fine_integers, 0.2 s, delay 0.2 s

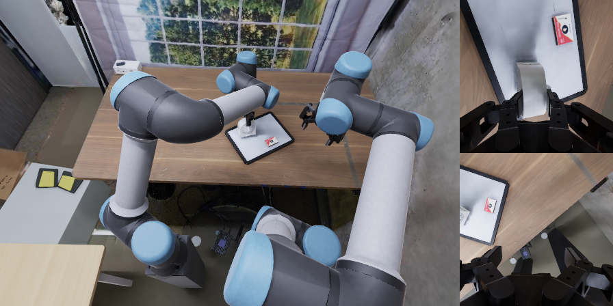R 332 -255 325, 3 -2 -100, -69 -73 -1, 85. L 563 -47 108, -27 -8 -96, -93 -26 28, 28. Camera -150 33 981, 52 0 -85, 2 -100 2
33154,-25479,32496,29151,-11564,561,8493,56321,-4696,10765,23177,-17551,-2444,2762

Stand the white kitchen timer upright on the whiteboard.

33151,-25478,32487,29151,-11564,558,8492,56242,-4741,9127,23144,-17512,-2561,1
